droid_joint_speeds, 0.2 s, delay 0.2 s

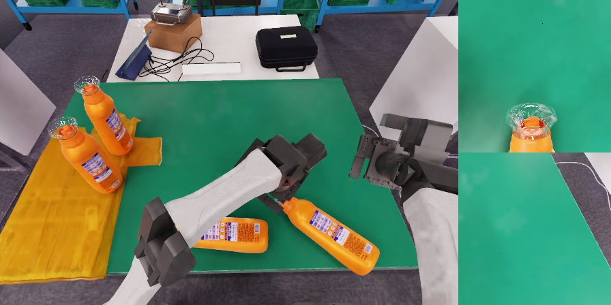R joints -18 75 71 -41 -1 -1, 326 -352 194, 67 -20 -71, -29 -96 0, 74. L joints -53 132 132 -76 -15 -104, 306 -161 120, 34 -5 -94, 74 -61 30, 74. Camera 11 -16 727, 58 2 -81, 2 -100 -1

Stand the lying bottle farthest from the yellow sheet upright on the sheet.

[0.00, 0.01, 0.00, 0.00, 0.00, 0.00, 0.00, -0.01, 0.06, 0.03, 0.02, 0.06, -0.05, 0.00]
